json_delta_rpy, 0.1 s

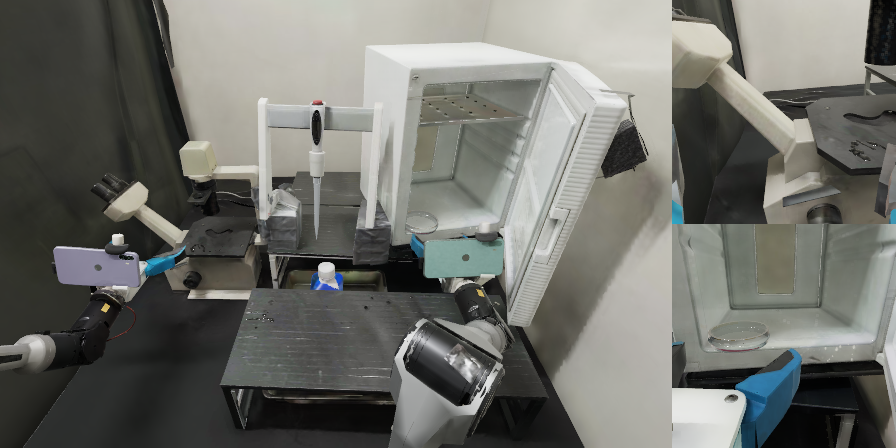R 493 -456 98, 100 -5 -3, -5 -100 1, 105. L 535 246 68, 100 -5 -4, -5 -100 -7, 116. Camera -171 -187 599, 83 -3 -56, -4 -100 0

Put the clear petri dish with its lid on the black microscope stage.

{"right": {"position": {"x": 6.7, "y": -2.6, "z": 0.4}}}
